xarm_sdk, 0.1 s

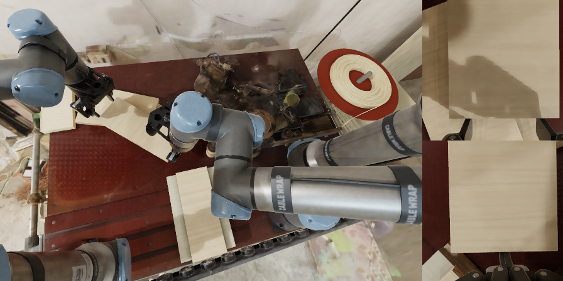R 279 -16 121, 8 9 -99, 73 -68 0, 0. L 482 206 112, -8 -9 -99, -74 68 0, 72. Camera 83 -1 748, 30 -19 -93, -24 -96 12
right.set_servo_cartesian([278.9, -16.1, 121.2, -180.0, -7.1, 46.9])
right.set_gripper_position(4)
left.set_servo_cartesian([481.8, 206.4, 111.7, 180.0, -6.9, -132.6])
left.set_gripper_position(697)

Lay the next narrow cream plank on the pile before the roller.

right.set_servo_cartesian([256.5, -19.0, 123.4, -179.8, -7.6, 43.9])
left.set_servo_cartesian([464.5, 185.1, 110.8, 179.8, -7.6, -136.0])
left.set_gripper_position(692)
